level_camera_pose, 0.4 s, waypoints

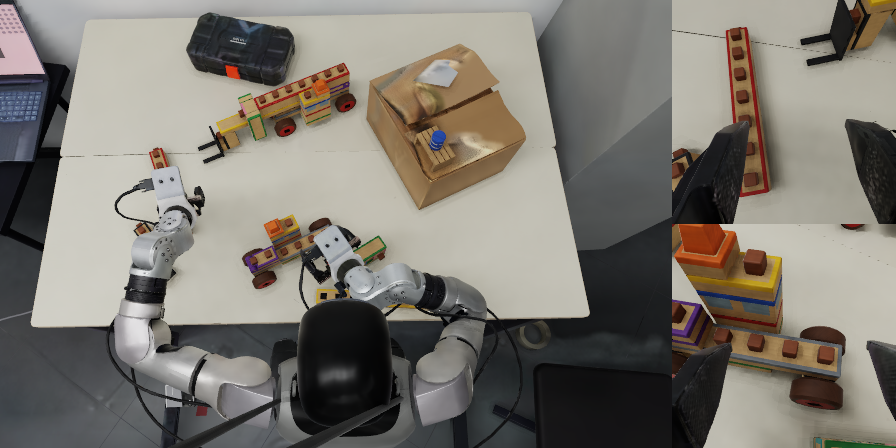R -42 907 270, -51 53 68, 79 -1 61, 78. L -319 887 366, -18 65 74, 98 2 21, 55. Camera 1034, -1 95 32, 100 1 0
R490727318449553568579499561078 L420722342482565574598502521055

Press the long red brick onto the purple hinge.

R490727317449553567579499561079 L411747330473571565592500539056
